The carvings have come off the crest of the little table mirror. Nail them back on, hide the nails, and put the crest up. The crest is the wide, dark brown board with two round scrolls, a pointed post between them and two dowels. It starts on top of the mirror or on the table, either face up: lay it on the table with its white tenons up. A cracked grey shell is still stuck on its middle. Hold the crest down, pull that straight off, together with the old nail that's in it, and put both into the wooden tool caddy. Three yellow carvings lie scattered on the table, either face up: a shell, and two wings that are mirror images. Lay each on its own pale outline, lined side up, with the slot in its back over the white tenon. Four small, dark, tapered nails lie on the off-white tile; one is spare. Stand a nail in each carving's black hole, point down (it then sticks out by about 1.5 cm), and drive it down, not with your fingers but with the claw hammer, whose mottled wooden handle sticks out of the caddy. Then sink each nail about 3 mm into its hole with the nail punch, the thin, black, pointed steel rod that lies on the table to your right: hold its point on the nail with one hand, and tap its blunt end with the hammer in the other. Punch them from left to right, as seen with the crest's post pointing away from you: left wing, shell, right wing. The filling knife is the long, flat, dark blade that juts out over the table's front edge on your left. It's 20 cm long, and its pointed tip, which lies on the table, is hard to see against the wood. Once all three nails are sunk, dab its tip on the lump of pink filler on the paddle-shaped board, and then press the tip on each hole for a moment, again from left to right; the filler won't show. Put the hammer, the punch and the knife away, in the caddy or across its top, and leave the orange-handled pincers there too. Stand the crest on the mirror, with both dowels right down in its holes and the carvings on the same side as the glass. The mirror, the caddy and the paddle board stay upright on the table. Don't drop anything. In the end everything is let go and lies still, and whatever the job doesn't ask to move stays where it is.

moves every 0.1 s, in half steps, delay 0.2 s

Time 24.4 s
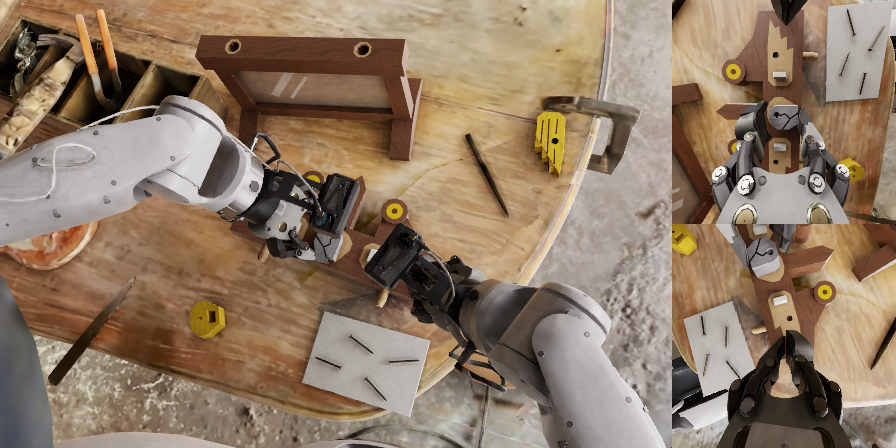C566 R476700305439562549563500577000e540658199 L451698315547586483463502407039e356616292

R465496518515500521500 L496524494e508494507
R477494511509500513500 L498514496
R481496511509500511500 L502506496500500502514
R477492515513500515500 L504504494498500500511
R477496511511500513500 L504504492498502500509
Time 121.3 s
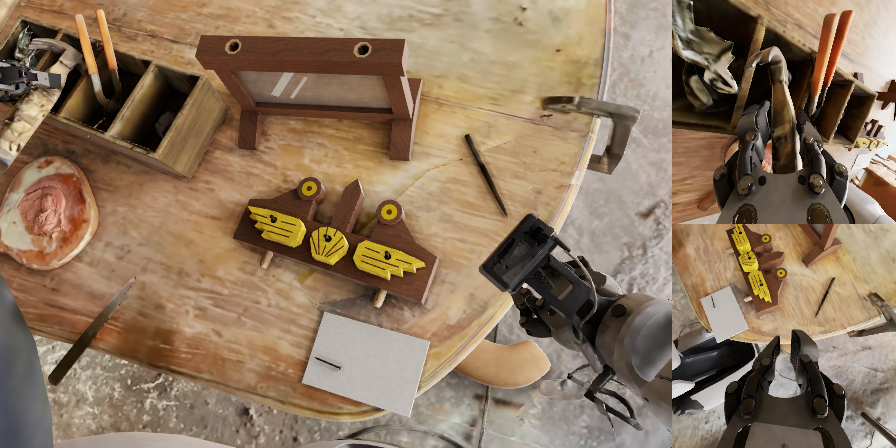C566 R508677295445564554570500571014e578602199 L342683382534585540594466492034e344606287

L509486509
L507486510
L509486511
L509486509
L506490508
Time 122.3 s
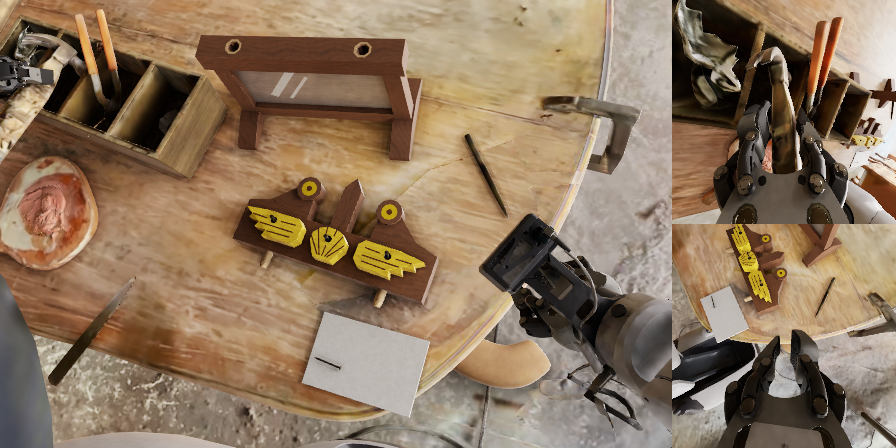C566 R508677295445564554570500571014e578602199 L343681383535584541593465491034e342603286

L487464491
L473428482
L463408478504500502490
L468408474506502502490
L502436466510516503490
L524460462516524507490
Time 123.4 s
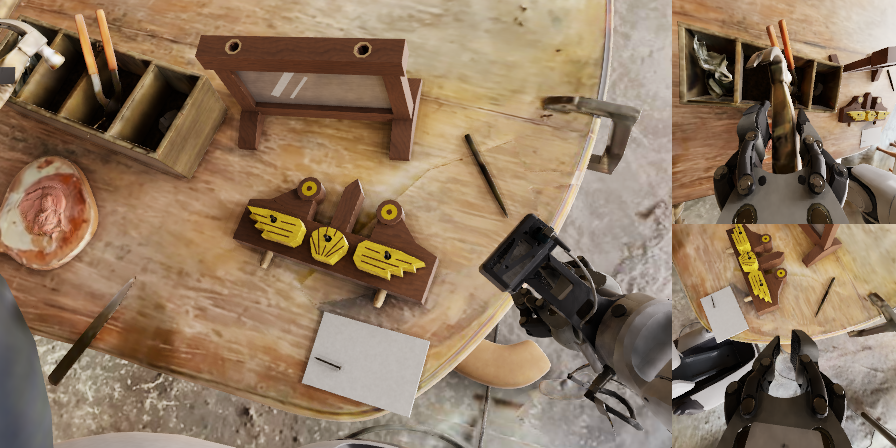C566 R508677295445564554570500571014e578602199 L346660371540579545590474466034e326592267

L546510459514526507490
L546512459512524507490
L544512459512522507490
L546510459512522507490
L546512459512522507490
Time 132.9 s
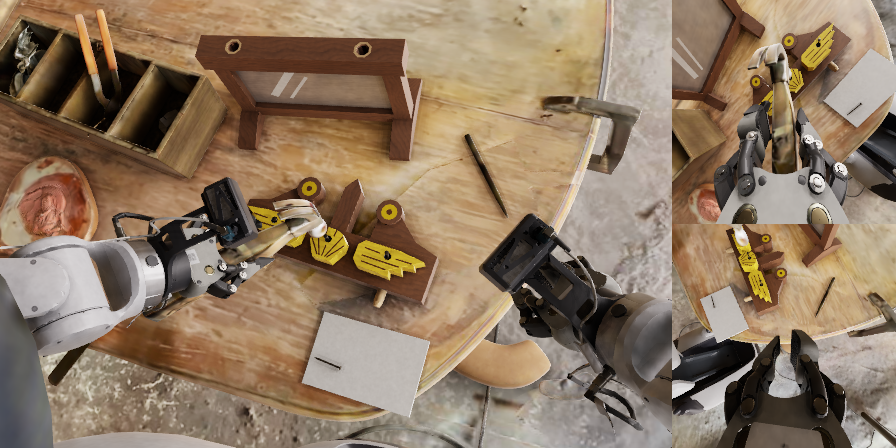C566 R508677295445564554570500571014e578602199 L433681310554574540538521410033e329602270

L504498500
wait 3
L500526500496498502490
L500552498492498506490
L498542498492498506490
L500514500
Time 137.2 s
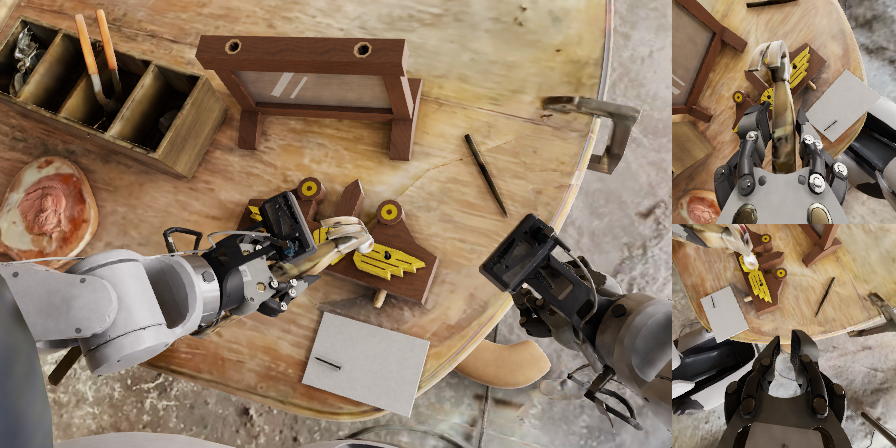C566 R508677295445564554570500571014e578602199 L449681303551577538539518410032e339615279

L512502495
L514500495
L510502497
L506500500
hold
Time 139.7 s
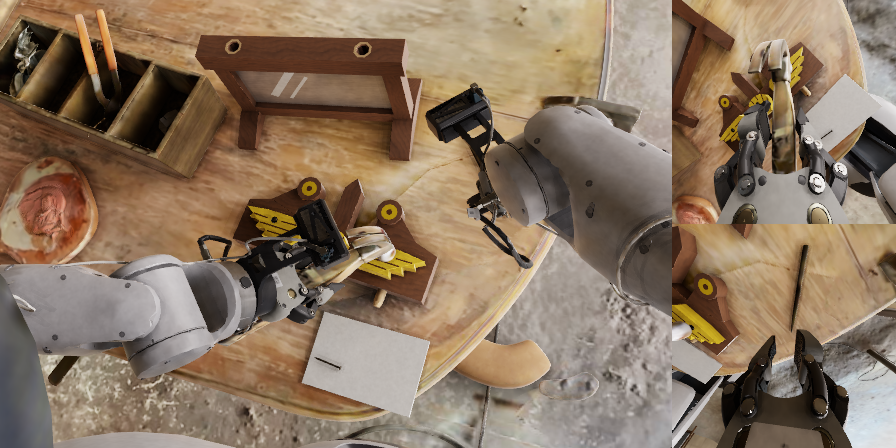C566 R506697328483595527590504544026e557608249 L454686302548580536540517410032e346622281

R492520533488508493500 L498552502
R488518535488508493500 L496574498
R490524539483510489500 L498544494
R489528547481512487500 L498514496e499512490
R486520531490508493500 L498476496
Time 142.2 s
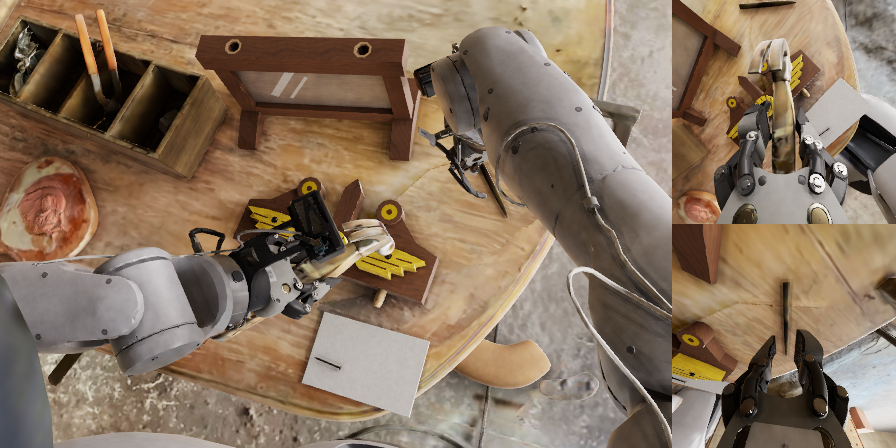C566 R504705341497599510595500533026e530613266 L454682303548580537540517410032e345622281

hold
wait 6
R500514498496500498495 L500530500496498502490
R502528498492502496495 L500562500492498504490
R500534496490502497500 L500580496490498507490
R498528498494502498500 L502548496494498504490
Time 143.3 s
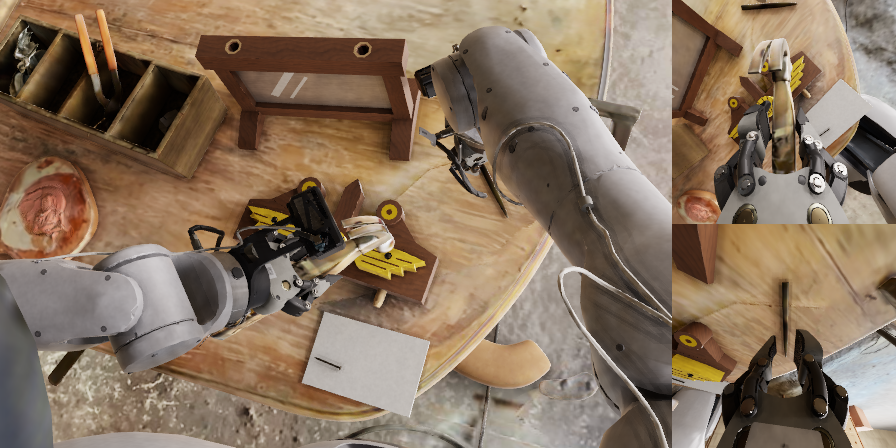C566 R504706341497600508595500532023e528614266 L454683303548580536541517410032e346623281

R496522502 L502516496
R498514502 L500478496
R498508502 L500454496
R500504502 L504442502
R500504502 L502454502
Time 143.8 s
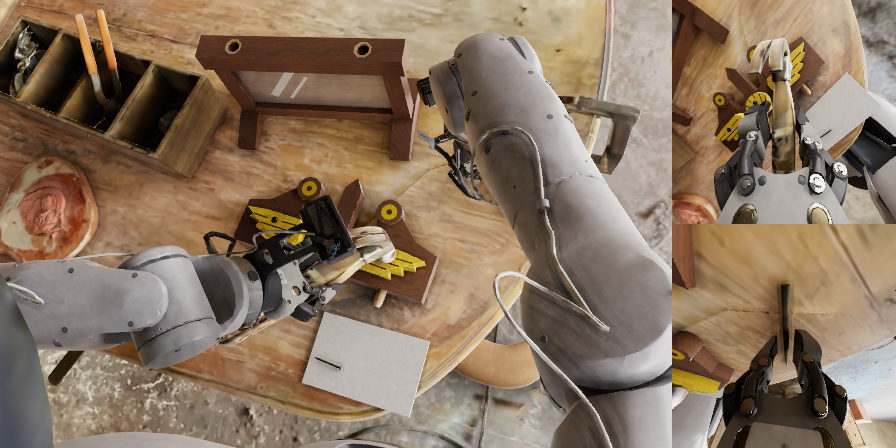C566 R504712341498600504595500531022e519618267 L454687303545583534541514410032e348625281

R500504502 L500478500
L500494502
R500504500500500500479
R500504500500498500479
R498502498500498500490
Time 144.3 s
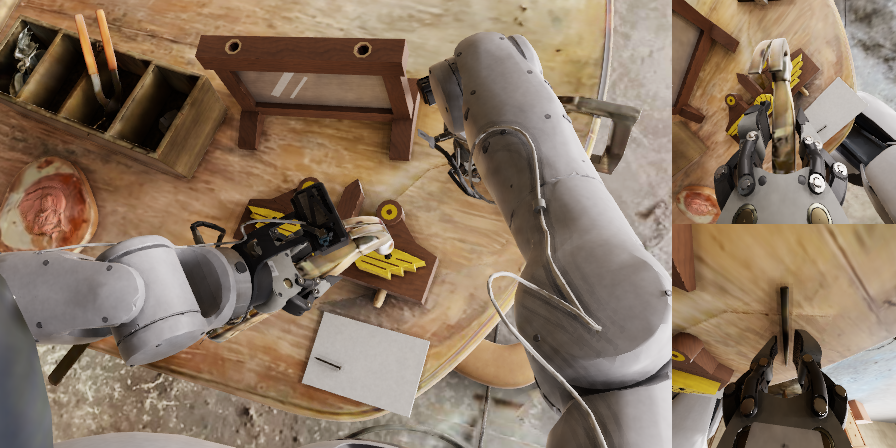C566 R504712341499600504595500531011e519618267 L454681303545582534541514410032e347623282

R496502498500500500493
R498502498500500500493
R498502498500500500493
hold
hold
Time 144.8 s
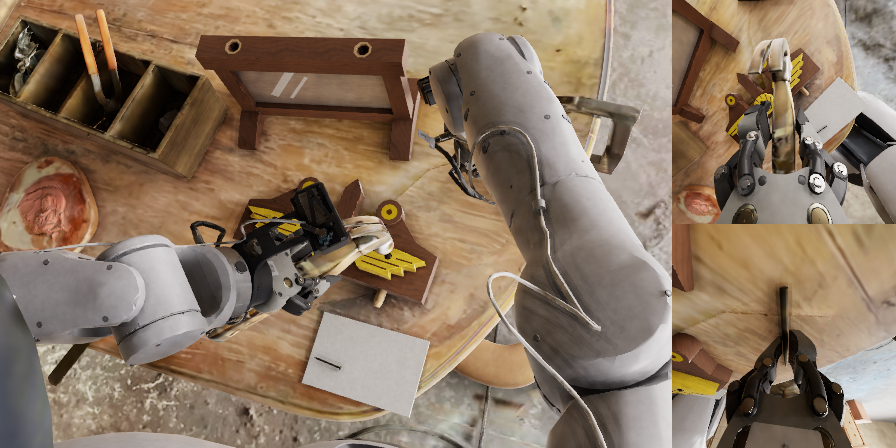C566 R504712341499600505595500531008e519618267 L454681303545582534541515410032e347622282

R498490498
R498480498
R502474502
R504474506
R502478506
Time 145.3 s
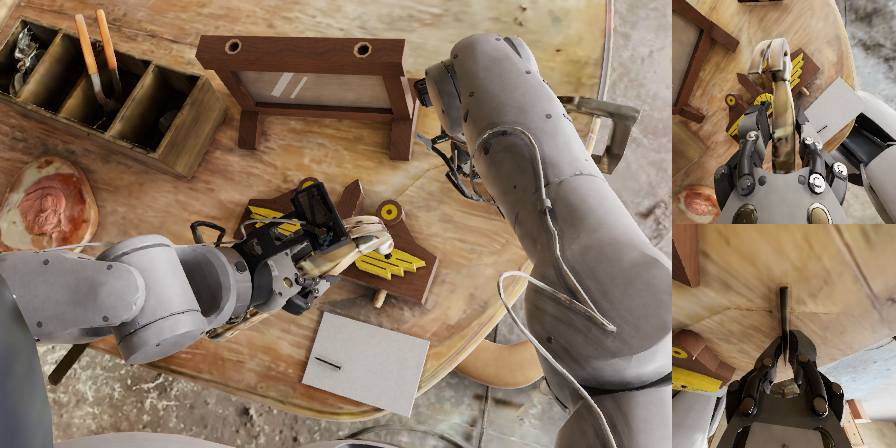C566 R503711340499600504595500532008e521617267 L454681303545583534541515410032e347622282

R502480504
R504478504
R504478504
R502482506
R502488506
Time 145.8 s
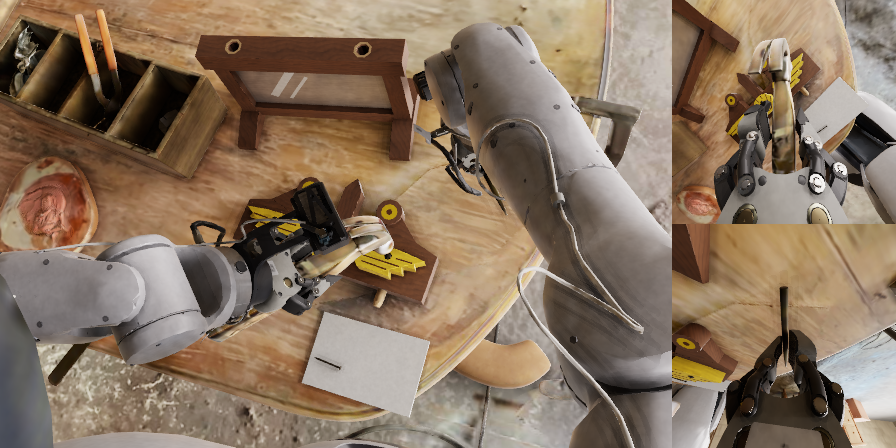C566 R503706340499600504595500532008e523615267 L454681303545582534541515410032e347622282

R502492504
R502494504
R502494504
R502494504
R502494504
R502496502
hold
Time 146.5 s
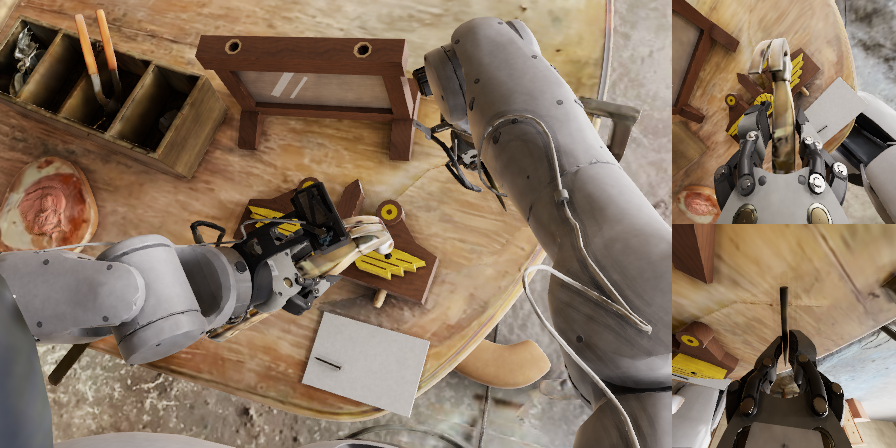C566 R504705341499600504595500532008e525614267 L454681303545582534541515410032e347622282

hold
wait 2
R495480478506498506493 L488492505500504500490
R491460458515496509493 L479482509
R495446448519494511493 L473476514500504500490
R502462464512496507493 L482484507
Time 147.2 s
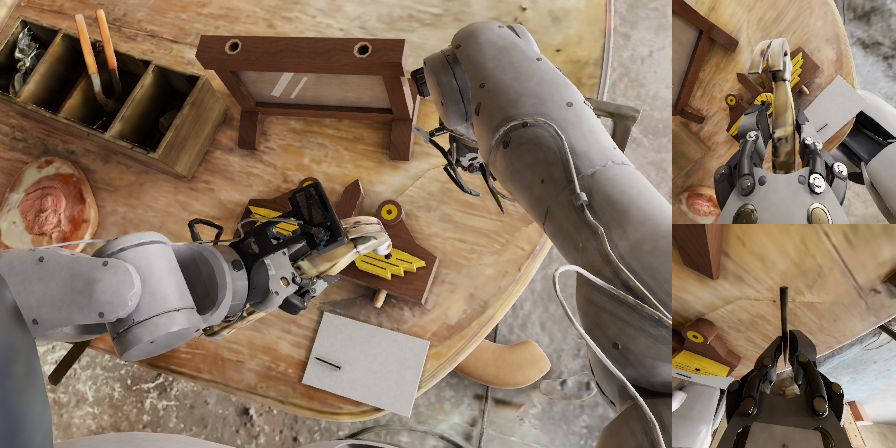C566 R502701337496599509595501532008e533612264 L452680304545583533540514409032e345621281

R498464464512496507493 L481484509502504500490
R493456458517496509493 L477482509500506500490
R491448448519496513493 L473478514502506500490
R498464466515498509493 L481484511
R492466464514496507493 L479482509500504500490
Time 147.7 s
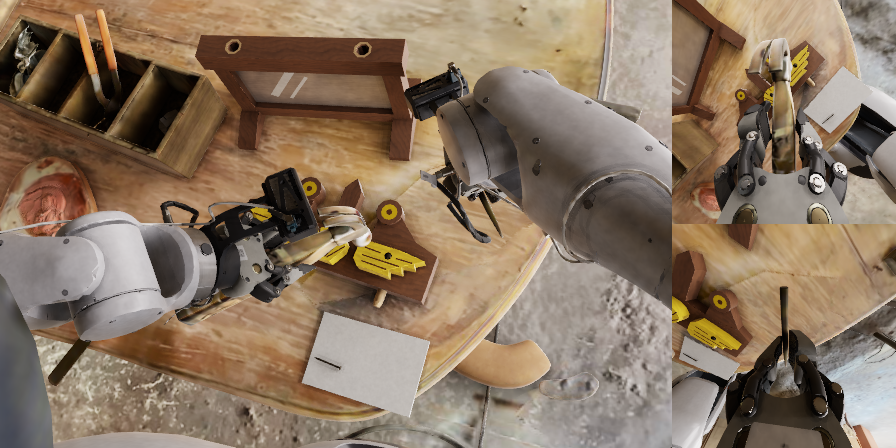C566 R500692327488597521593504536008e552606254 L447676306547583531535514408032e340615279

R483458457519496511493 L473476512500506500490
R481460457517496511493e543508445 L471476516502504500490
R484468463517496509493e535512450 L467474516502506500490
R474470462519496511493 L461470516500508502490
R465472460519496513493 L455466523502508502490
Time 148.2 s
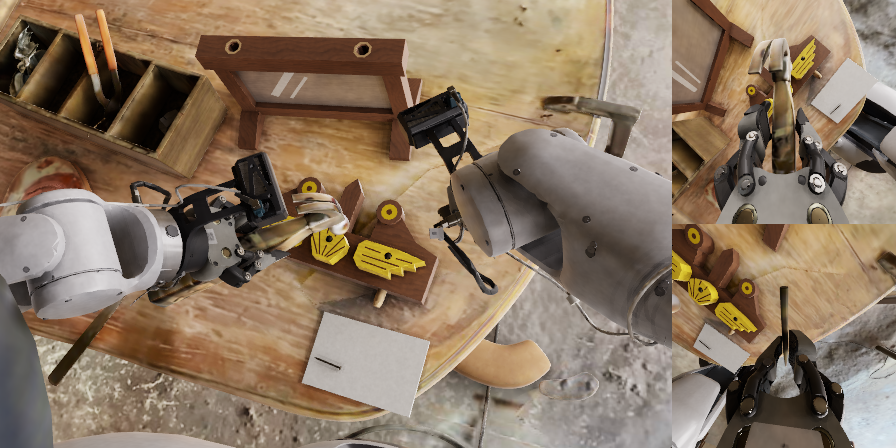C566 R497682318480592534592506539008e563605242 L441671309549582529531515406032e334608275

R462474462521494513493 L455464525502508500490
R456482467521494513493 L452466527502506500490
R452486467521494513493 L452466527502506502490
R448490471521494515493 L453468525502506502490
R446494471521494515493 L455466525502506500490
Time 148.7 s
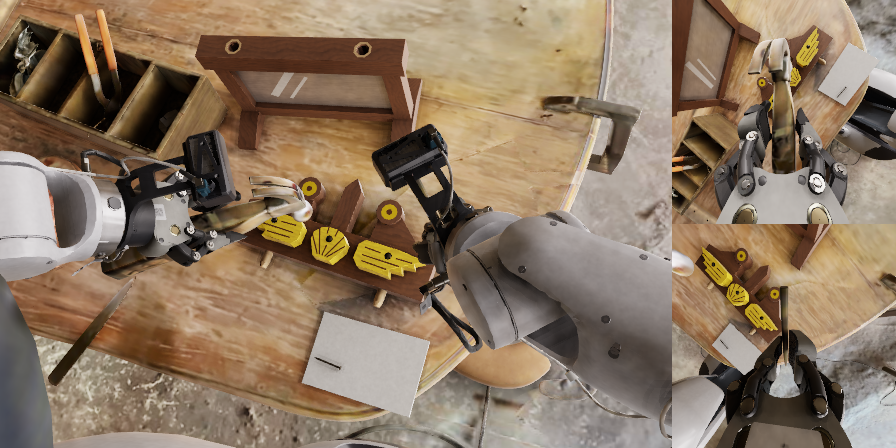C566 R487675310469581550589507544008e569608233 L430663313551583525522515404032e327598268

R444498475519496513493 L453466525500506500490
R441500478519494513493 L452466527500508502490
R437502482521494513493e488544499 L452466527502508502490
R435506484521494513493e484548499 L454466527502506500490
R433506488519494515493 L453466525502506500490
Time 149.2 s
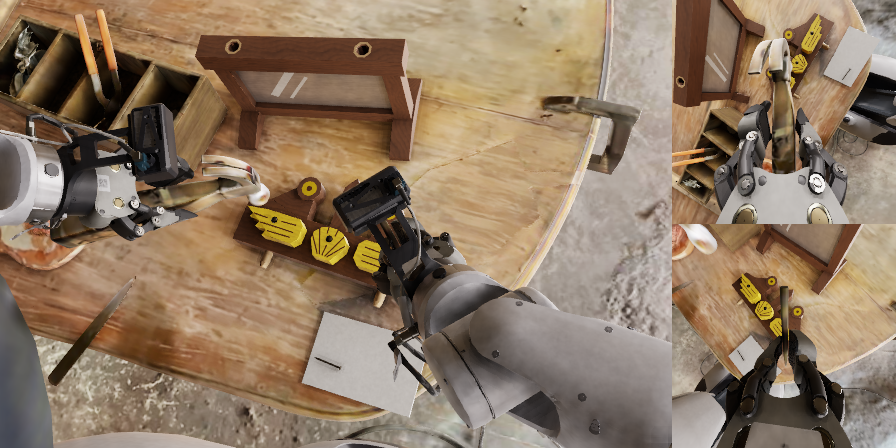C566 R474672306458565563587508549008e569614230 L419654318552583520513516402032e323591261

R433508492519494515493 L454466527502506500490
R438512500519494513493 L453466525502506500490
R438514502519494513493 L453466525500506500490
R440514510519494513493 L473478518
R441516512519494513493 L489492511
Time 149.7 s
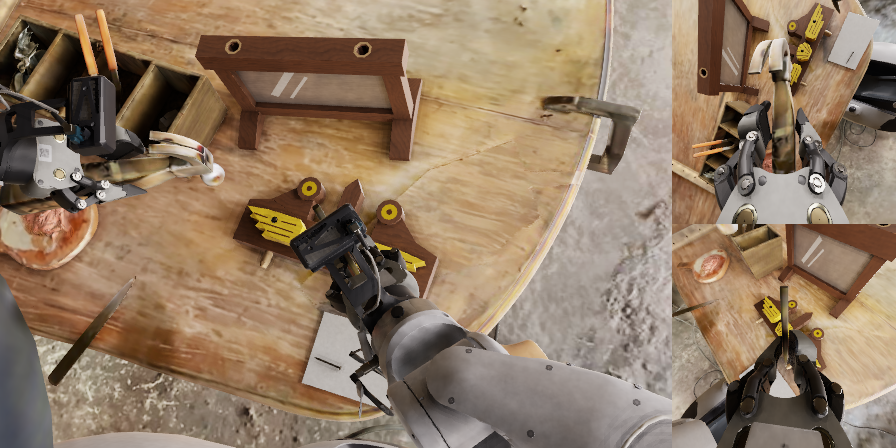C566 R459672306448546572583508555008e563625232 L408646323553583517505516401032e321587256

R443518520519494513493
R443518524519494511493e454550509
R450518529519494511493e452550509
R452516533519496513493
R456518539519496511493
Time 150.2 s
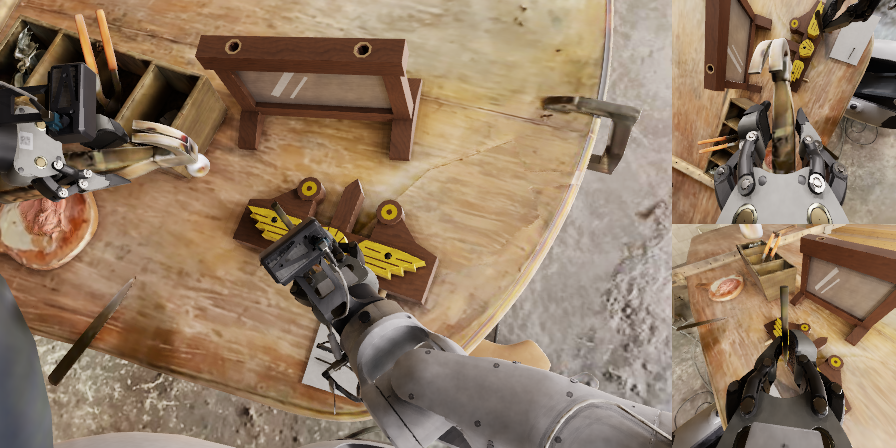C566 R444675312440524576579506561008e552636236 L405644325553583517505517402032e321586255

R454516539517496511493
R460514539517496511493
R466512532515496509493
R474512526510498505493
R483504513506500504493
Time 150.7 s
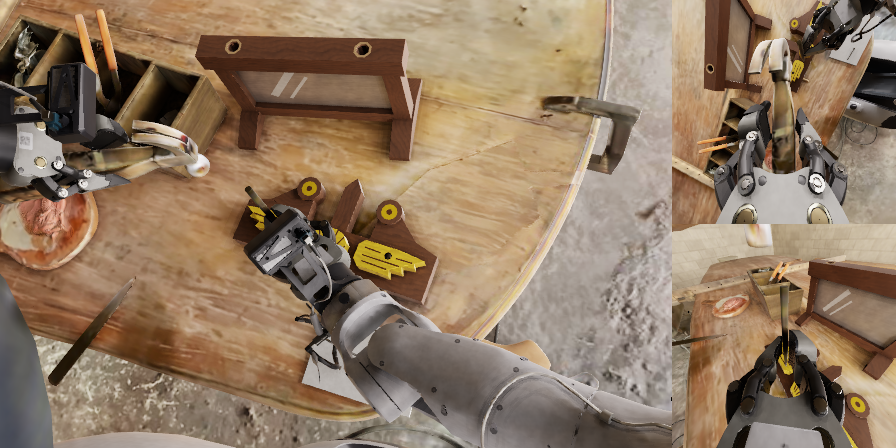C566 R435678321436507576577504564008e542644239 L405644325553583517505517401032e321586255

R485502511504500504493
R485504511506498504493
R487504511506498504493
R487504511
R487502509504498504493
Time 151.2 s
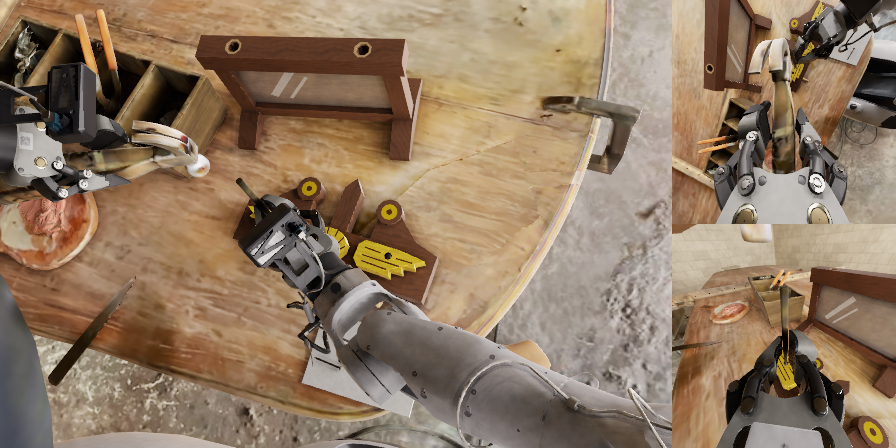C566 R432679325435501576576502565008e536646241 L405644325553583516505516401032e321586255

R487502509506498504493
R489506509
R490502507504500502493
R494498502
hold
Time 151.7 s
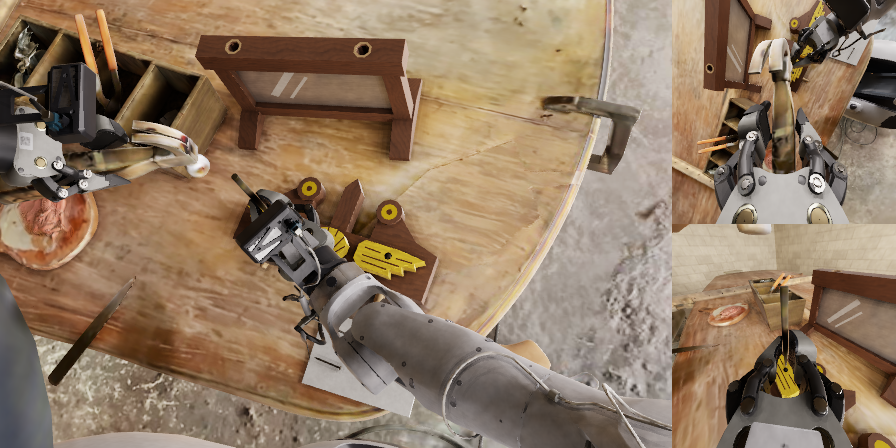C566 R429680328435497576576501565008e532648242 L405644325553583516505516401032e321586255

hold
hold
R500506496 L514506501500500502490
R502512494 L524510501
R504514494 L528508498500502504490
R502508496 L518504499
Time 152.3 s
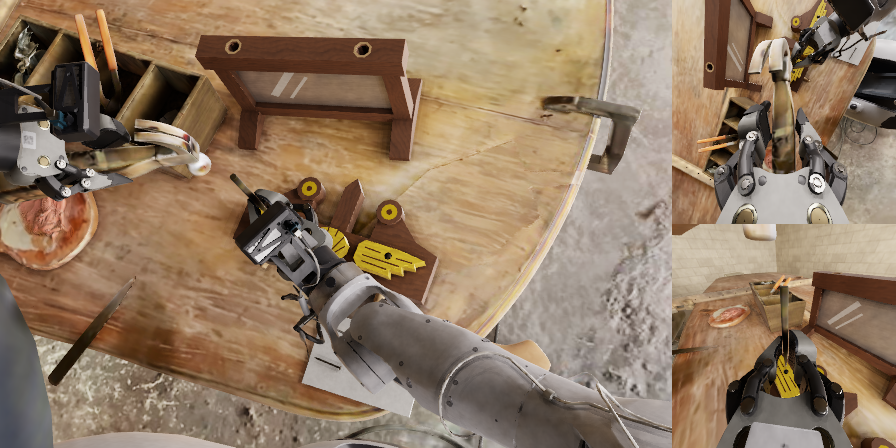C566 R429681327435496576576501565008e531648242 L407645325553583517506516402032e322587256

R500506498 L516502499
R500506498 L516502501
R500506498 L516504499
R498504498 L516504499500500502490
R498504498 L516506499
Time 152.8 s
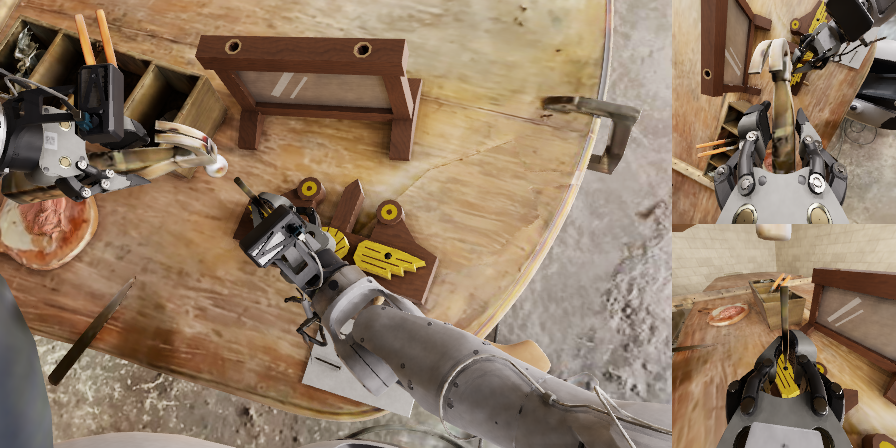C566 R430682327435496576576501565008e531649241 L411647325551584517505517402032e323590260

R498504498 L518504497500502502490
R500504498 L510500497
L506498500
hold
hold
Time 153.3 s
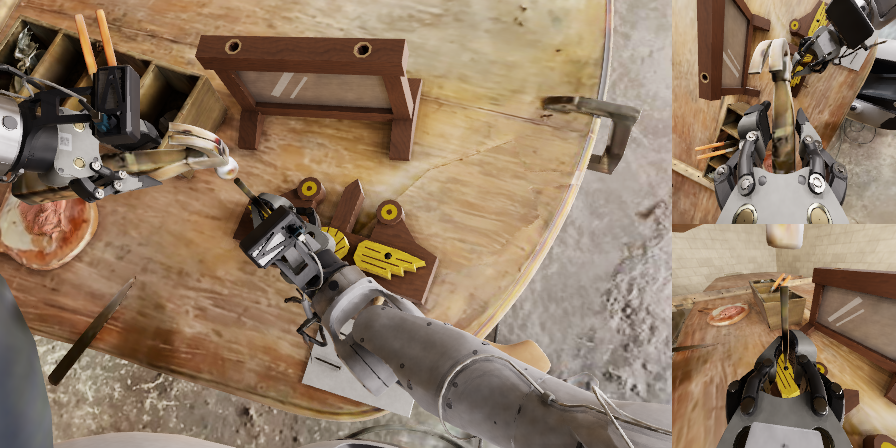C566 R429682327435496576576501565008e530649241 L413648325550585517505516401032e324591262

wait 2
L502528500
L500560498
L500558492
R500504500 L500528494
R500504500 L500508496
L498476496
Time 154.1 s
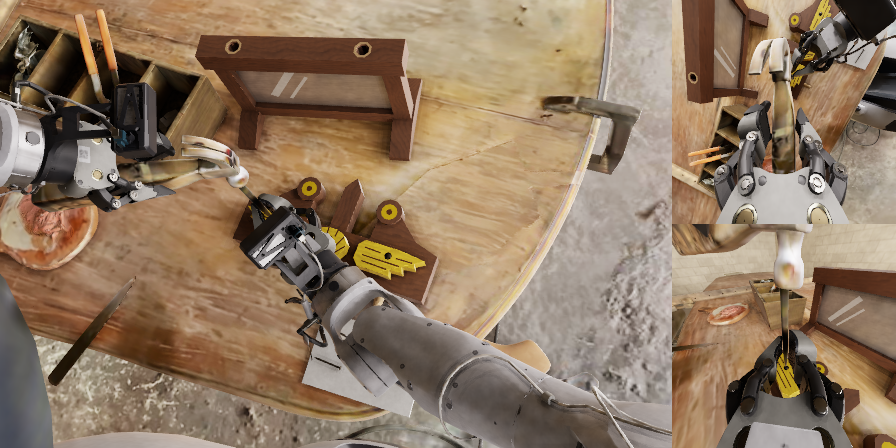C566 R429682327435496575576501566008e530649241 L413655325550585517505517402032e324592263

L498446496
L500442504
L500500506
L500554502
L500566494
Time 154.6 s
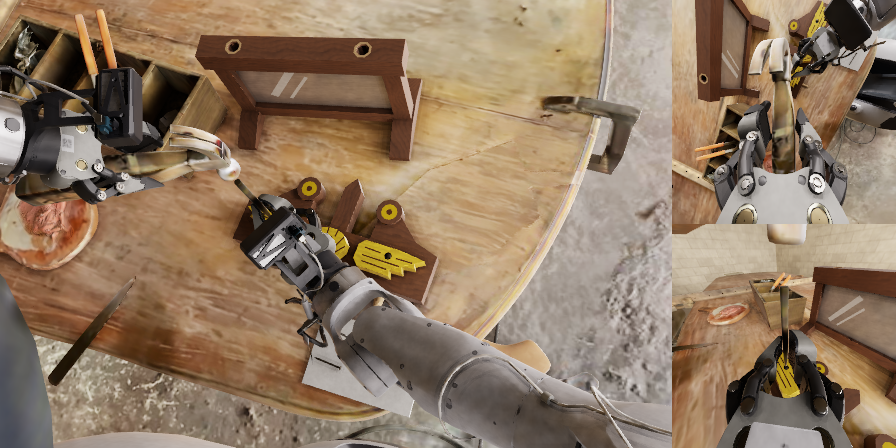C566 R429683327435496575576501566008e530649241 L413649326550585518505518402032e324591262

R500504500 L500534494
R500506500 L500510496
L498476498
L498444498
L500436504
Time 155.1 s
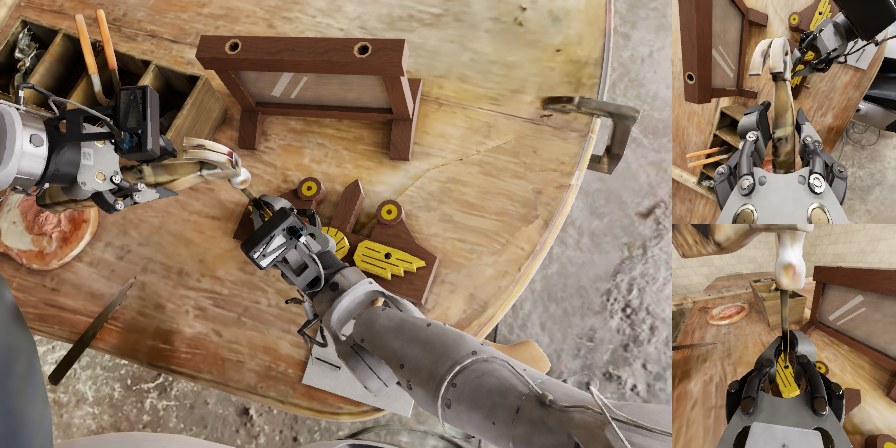C566 R429683327435495575576501566008e530649241 L413656325550585516505515401032e324592263

L500496504
L500552500
L498570494
R500504500 L500540494
R500506500 L500514498
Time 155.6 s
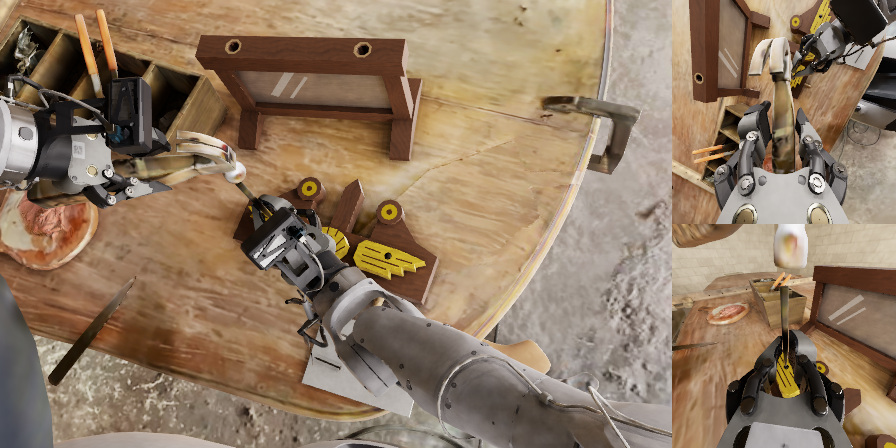C566 R429683327435495575576501566008e530649241 L413656325550585517505517402032e324592262

L500474498
L500444498
L502430504
L500490504
L500546502
